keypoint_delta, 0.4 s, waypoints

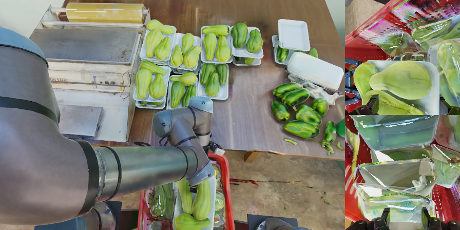R 24 776 -75, 20 70 69, -98 9 20, 53. L 49 742 86, -5 73 -69, 20 68 70, 87. Camera 752, -4 89 44, 100 5 0

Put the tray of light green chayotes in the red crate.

R500508501497498501506499499 L498506499501498500502506505
